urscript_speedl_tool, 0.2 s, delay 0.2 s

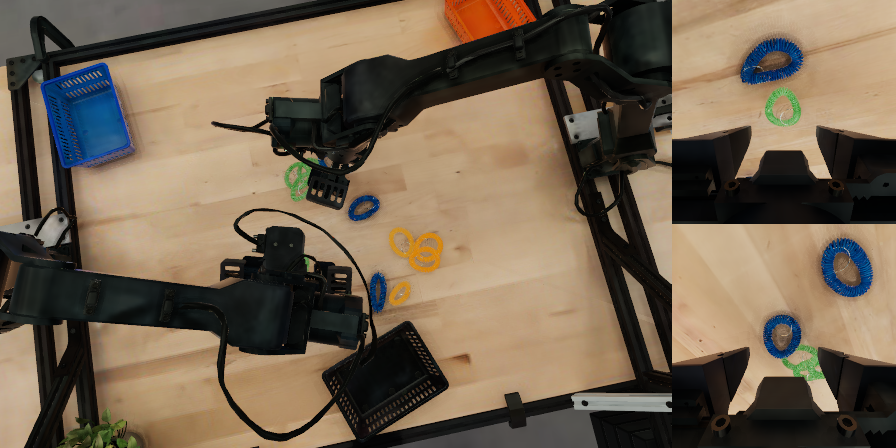R -8 670 212, -16 99 5, -28 0 -96, 66. L -72 668 36, 3 94 35, -100 1 7, 61. Camera 714, -1 99 16, 100 1 0

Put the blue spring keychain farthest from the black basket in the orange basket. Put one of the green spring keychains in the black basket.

speedl(in_tool([0.000, 0.000, 0.000, 0.00, 0.00, 0.00]), a=5) # right
rq_move(44) # right
speedl(in_tool([-0.001, 0.004, 0.002, 0.00, 0.00, 0.00]), a=5) # left
rq_move(62) # left
